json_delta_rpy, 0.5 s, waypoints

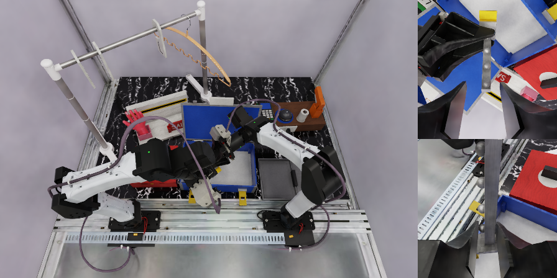R 165 7 190, -48 84 -25, 88 47 -11, 21. L 129 45 282, 30 -40 -87, -47 73 -50, 43. Camera -171 12 947, 50 0 -86, 0 -100 0

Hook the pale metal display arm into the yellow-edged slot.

{"right": {"position": {"x": 0.0, "y": 0.0, "z": -0.1}, "grip": 0.10}, "left": {"position": {"x": 0.3, "y": -1.4, "z": -11.0}, "rotation": {"roll": 1.2, "pitch": 0.0, "yaw": -0.4}}}
